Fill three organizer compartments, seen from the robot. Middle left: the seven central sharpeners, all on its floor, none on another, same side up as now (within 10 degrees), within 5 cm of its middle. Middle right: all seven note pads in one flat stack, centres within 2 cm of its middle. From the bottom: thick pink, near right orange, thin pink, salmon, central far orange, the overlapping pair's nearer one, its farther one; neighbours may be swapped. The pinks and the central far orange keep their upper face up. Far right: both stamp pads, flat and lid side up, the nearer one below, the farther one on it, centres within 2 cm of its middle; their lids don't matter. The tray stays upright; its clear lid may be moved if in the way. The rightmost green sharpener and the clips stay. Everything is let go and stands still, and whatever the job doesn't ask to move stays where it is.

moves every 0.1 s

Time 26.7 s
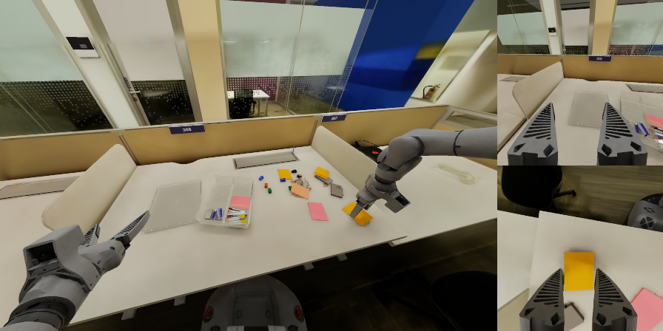C538 R634653348515599507410517460079e628529275 L401601309468540586594500535119e427528159 E500539

R502506498
R503506499
R503506499
R502505498e498496504
R502504498e498495504
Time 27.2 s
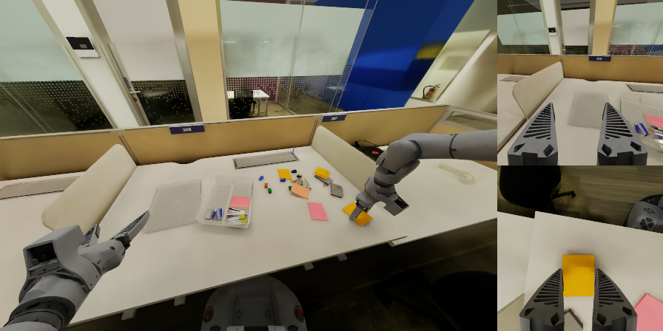C538 R634656346515599506410516460079e628529276 L401601309468540586594500535119e427528159 E500539

R503499504
R502500503
hold
R501501499
R502501498
R502501499
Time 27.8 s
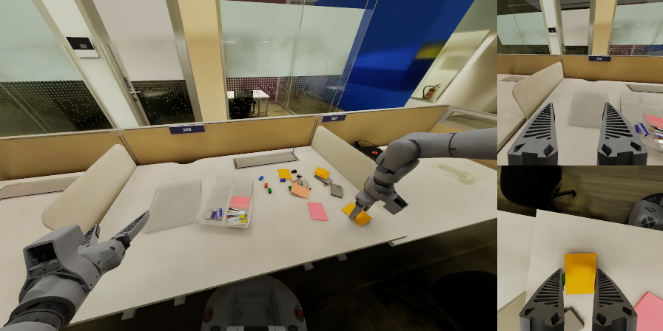C538 R634655348515599507410517460079e627528277 L401601309468540586594500535119e427528159 E500539

R502501499
hold
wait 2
R500501499500500500495
R500500500500500500495
R500500500500500500495
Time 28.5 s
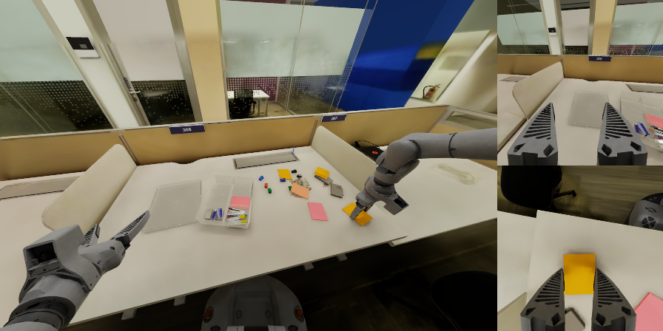C538 R635655347515599507410517460074e627528277 L401601309468540586594500535119e427528159 E500539

R499500499500500500495
R499500499500500500495
R499500500499500500495
R499500500499500500495
R500500500500500500495
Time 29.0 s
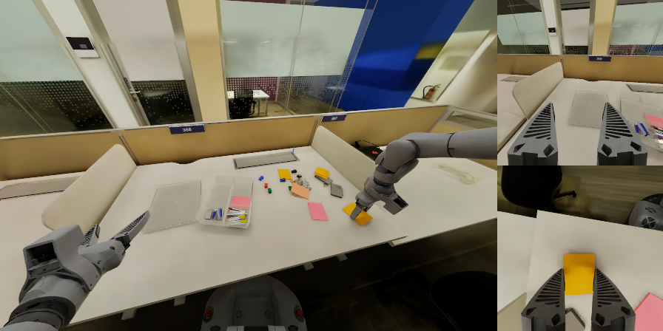C538 R635656347516599507410517460071e627528277 L401601309468540586594500535119e427528159 E500539

R498492499500500500508
R497484499
R498487500
R500494501
hold
